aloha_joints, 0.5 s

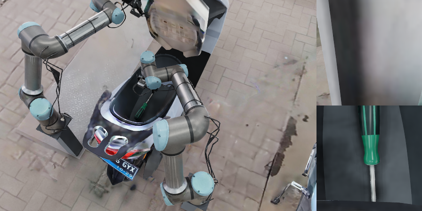R joints 129 -68 88 -109 -90 44, 404 6 674, -1 0 -100, 9 100 0, 58. L joints 67 -64 64 -134 -137 -124, 689 122 1007, 15 -86 -49, -96 0 -29, 72. Camera -351 -410 2066, 43 20 -88, 42 -91 0
[1.164, -1.115, 1.109, -2.343, -2.393, -2.159, 0.83, 2.249, -1.190, 1.533, -1.909, -1.569, 0.770, 0.66]

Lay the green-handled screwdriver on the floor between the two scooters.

[1.164, -1.115, 1.109, -2.343, -2.393, -2.159, 0.36, 2.263, -1.194, 1.562, -1.902, -1.544, 0.773, 0.66]
